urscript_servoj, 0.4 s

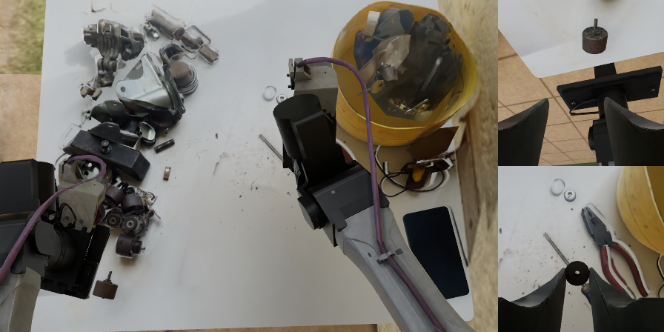R joints 24 91 68 -26 16 16, 384 -95 138, 69 2 -72, 4 -100 1, 23. L joints 5 75 65 -79 0 21, 171 259 138, 0 0 -100, -27 -96 0, 56. Camera 148 -6 953, 22 -1 -97, -3 -100 0
servoj([0.4241, 1.5836, 1.1911, -0.4547, 0.2752, 0.2832]) # right
rq_move(189) # right
servoj([0.0921, 1.3175, 1.1268, -1.3818, 0.0009, 0.3653]) # left
rq_move(90) # left

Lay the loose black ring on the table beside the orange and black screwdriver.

servoj([0.5747, 1.5696, 1.0756, -0.3683, 0.4036, 0.4129]) # right
rq_move(255) # right
rq_move(92) # left
